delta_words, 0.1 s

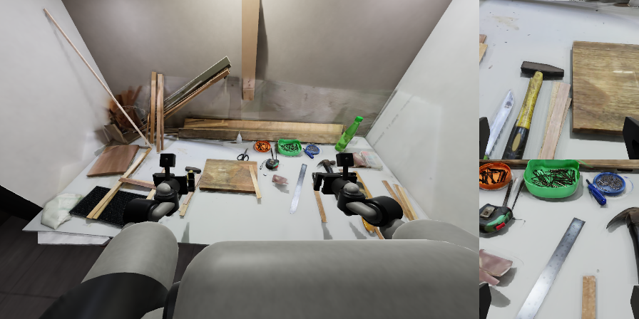R 326 481 382, 0 50 87, 100 0 0, 89. L -225 481 382, 0 49 87, 100 0 0, 89. Base. Camera 672, 0 72 70, 100 0 0

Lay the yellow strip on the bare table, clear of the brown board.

R right 0 tipaway 0 L right 0 B510498500
